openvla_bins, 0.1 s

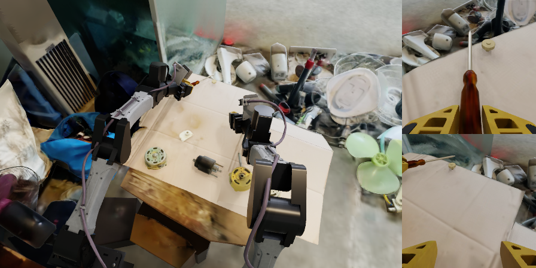R 148 -75 873, -14 -53 83, 99 -13 8, 51. L -50 -208 1032, 70 -24 67, 62 67 -41, 17. Camera 811, 0 -53 -85

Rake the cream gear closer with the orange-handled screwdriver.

128 128 128 128 128 128 137 129 130 128 127 129 131 34
